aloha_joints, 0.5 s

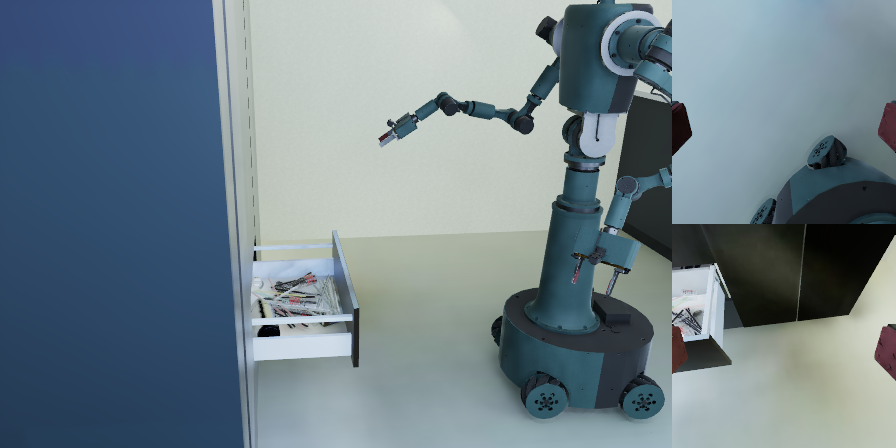R joints 119 -88 73 75 -9 -52 -157, 668 -418 459, 81 -3 -59, -4 -100 1, 86. L joints -29 -94 117 -119 56 57 -80, 158 413 248, 32 28 -91, 68 -74 1, 86. Base. Camera 833 1849 943, 1 -94 -34, -100 -1 0
[-0.512, -1.647, 2.050, -2.071, 0.978, 0.992, -1.402, 1.00, 2.081, -1.538, 1.274, 1.310, -0.161, -0.904, -2.741, 1.00, 0.000, 0.000, 0.000]

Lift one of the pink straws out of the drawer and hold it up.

[-0.512, -1.647, 2.050, -2.071, 0.978, 0.992, -1.402, 1.00, 2.081, -1.538, 1.274, 1.310, -0.161, -0.904, -2.741, 1.00, 0.024, 0.002, -0.022]
